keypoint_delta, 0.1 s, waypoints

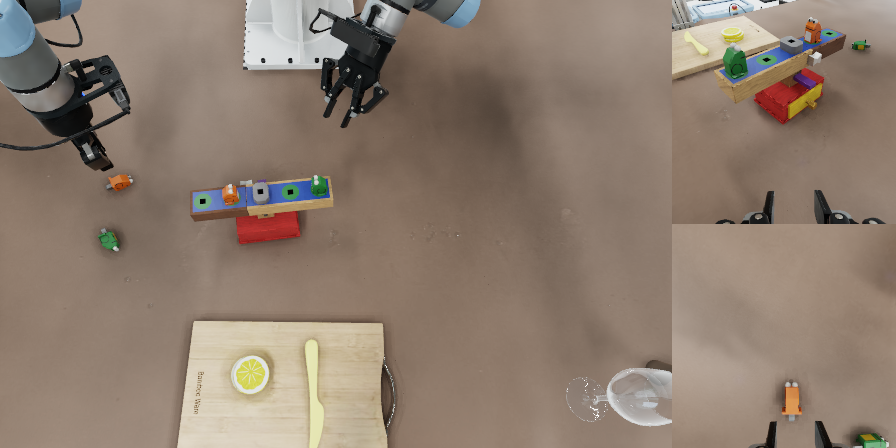R -390 700 424, 0 100 0, 52 0 -85, 36. L 29 715 533, -39 73 -56, -82 0 57, 38. Camera 803, 4 92 39, 100 -4 0

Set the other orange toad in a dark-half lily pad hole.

R518531506460493484450497489 L500500500504501497496501502
